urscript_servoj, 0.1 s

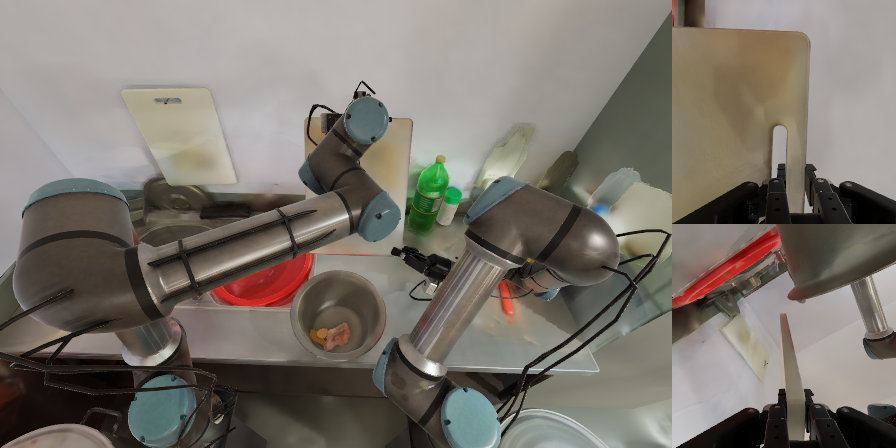R joints 50 -53 113 -24 -33 -179, 441 -206 189, 19 93 33, -86 0 50, 18. L joints 31 -81 85 -135 -43 47, 618 -79 508, 86 0 -50, 50 5 86, 21. Camera -111 -42 928, 66 2 -75, 3 -100 1
servoj([0.8813, -0.9286, 1.9650, -0.4110, -0.5825, -3.1208]) # right
rq_move(204) # right
servoj([0.5451, -1.4187, 1.4830, -2.3578, -0.7423, 0.8288]) # left
rq_move(193) # left

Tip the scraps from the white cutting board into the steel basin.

servoj([0.9177, -0.8726, 1.8675, -0.3354, -0.5825, -3.2309]) # right
rq_move(254) # right
servoj([0.5193, -1.4202, 1.5087, -2.4539, -0.6744, 0.8732]) # left
rq_move(255) # left
